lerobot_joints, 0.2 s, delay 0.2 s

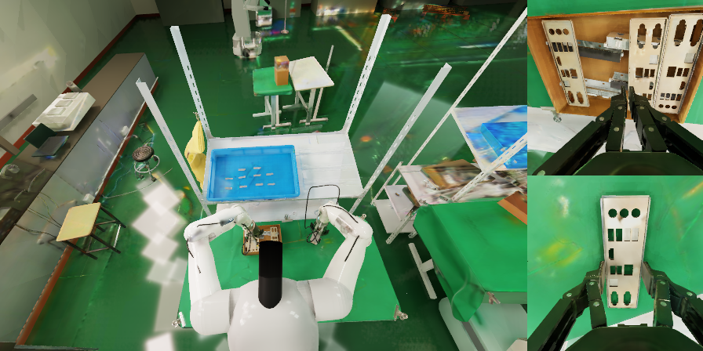R joints 107 -50 -97 62 -98 -65 -31, 447 -365 16, 11 -8 -99, 56 83 0, 46. L joints -115 75 89 -79 98 77 30, 433 36 99, 13 -17 -98, 7 99 -16, 5. Camera -98 9 1373, 62 -3 -78, -9 -99 -3
{"right_j1.pos": 106.8, "right_j2.pos": -50.0, "right_j3.pos": -97.2, "right_j4.pos": 61.6, "right_j5.pos": -97.8, "right_j6.pos": -64.7, "right_j7.pos": -31.0, "right_grip.pos": 48, "left_j1.pos": -115.4, "left_j2.pos": 75.0, "left_j3.pos": 89.2, "left_j4.pos": -78.6, "left_j5.pos": 98.1, "left_j6.pos": 76.9, "left_j7.pos": 30.5, "left_grip.pos": 5}

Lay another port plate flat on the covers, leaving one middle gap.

{"right_j1.pos": 116.8, "right_j2.pos": -48.1, "right_j3.pos": -96.4, "right_j4.pos": 72.0, "right_j5.pos": -95.8, "right_j6.pos": -74.2, "right_j7.pos": -26.5, "right_grip.pos": 0, "left_j1.pos": -116.6, "left_j2.pos": 62.8, "left_j3.pos": 88.8, "left_j4.pos": -80.8, "left_j5.pos": 94.3, "left_j6.pos": 78.5, "left_j7.pos": 47.7, "left_grip.pos": 31}
